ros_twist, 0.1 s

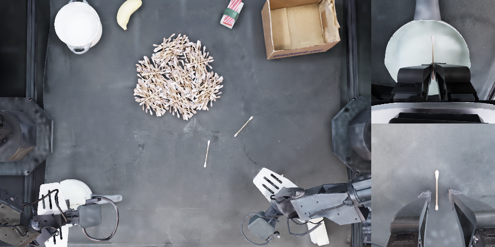R -131 -215 17, 0 1 -100, 64 77 1, 22. L -182 323 32, 2 1 -100, -99 -12 -2, 0. Camera -9 7 858, 5 1 -100, 0 -100 -1

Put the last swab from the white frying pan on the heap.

right_twist: {linear: {x: 0.000, y: 0.000, z: 0.000}, angular: {x: 0.02, y: -0.01, z: 0.02}}
right_gripper: {position: 0.023}
left_twist: {linear: {x: 0.051, y: -0.030, z: 0.099}, angular: {x: 0.00, y: -0.03, z: 0.14}}
left_gripper: {position: 0.000}
